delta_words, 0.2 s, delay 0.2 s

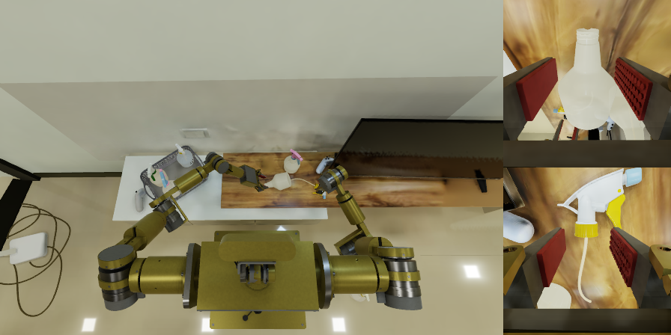R 339 1341 464, -4 98 19, -29 17 -94, 43. L 46 1331 479, 56 82 8, -14 0 99, 53. Camera 1410, -2 92 39, 100 2 0

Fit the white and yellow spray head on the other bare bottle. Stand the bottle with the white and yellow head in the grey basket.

R right 0 tipaway 0 open 2 L right 5 down 7 away 1 tipaway 0 open 2
